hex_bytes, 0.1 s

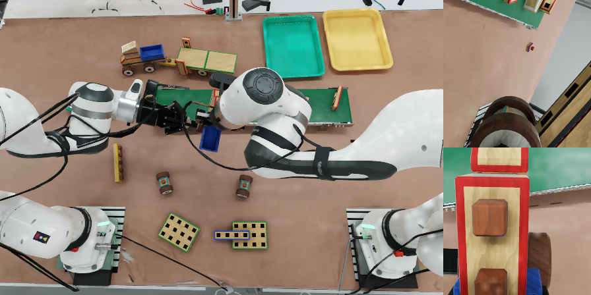R -55 726 308, -32 93 20, 93 34 -11, 53. L -120 769 333, 93 34 -13, 36 -84 39, 0. Camera 1024, -4 95 31, 100 4 0

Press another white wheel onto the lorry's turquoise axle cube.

800800800800800800DCD800800800800800800FFF
